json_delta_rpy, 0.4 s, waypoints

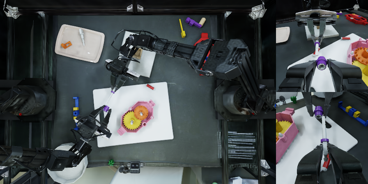R 47 89 69, -84 42 -33, 46 89 -4, 7. L -39 121 83, 77 -46 -44, -50 -87 2, 21. Camera 15 -8 701, 3 -1 -100, 0 -100 1

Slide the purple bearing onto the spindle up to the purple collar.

{"right": {"position": {"x": 2.1, "y": -0.8, "z": -1.0}, "rotation": {"roll": 0.0, "pitch": -0.1, "yaw": -0.2}, "grip": 0.00}, "left": {"position": {"x": 5.0, "y": 2.6, "z": 2.8}, "rotation": {"roll": 0.4, "pitch": -1.1, "yaw": 1.1}, "grip": 0.00}}
